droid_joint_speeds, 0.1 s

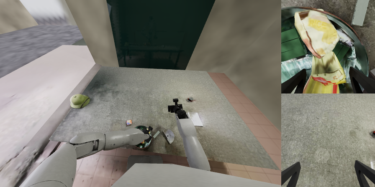R joints 6 -8 1 98 1 -41 0, 590 -278 294, 78 -7 -63, 3 -99 15, 89. L joints 33 30 -93 -87 84 41 -40, 331 12 90, 9 -9 -99, -63 -77 1, 69. Torso joints -65. Base. Camera 158 60 1028, 63 1 -77, 1 -100 0

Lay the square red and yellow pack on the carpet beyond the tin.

[0.00, 0.00, 0.00, 0.00, 0.00, 0.00, 0.00, 0.00, 0.00, -0.07, -0.04, 0.16, -0.08, -0.06, 0.12, 0.26, 0.000, 0.000, 0.000, 0.00]
